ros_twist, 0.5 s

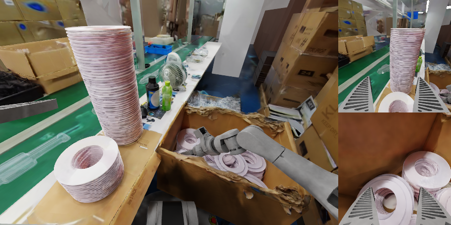R 398 -98 -108, 48 37 -80, 54 -84 -6, 119. L 123 330 385, 93 0 -36, 0 -100 2, 119. Base. Camera -113 25 543, 81 -1 -59, 0 -100 2

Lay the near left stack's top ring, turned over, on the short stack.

right_twist: {linear: {x: -0.014, y: -0.068, z: -0.067}, angular: {x: -0.27, y: 0.27, z: -0.06}}
right_gripper: {position: 0.119}
left_twist: {linear: {x: 0.000, y: 0.000, z: 0.000}, angular: {x: 0.00, y: 0.00, z: 0.00}}
left_gripper: {position: 0.119}
cmd_vel: {linear: {x: 0.000, y: 0.000}, angular: {z: 0.000}}
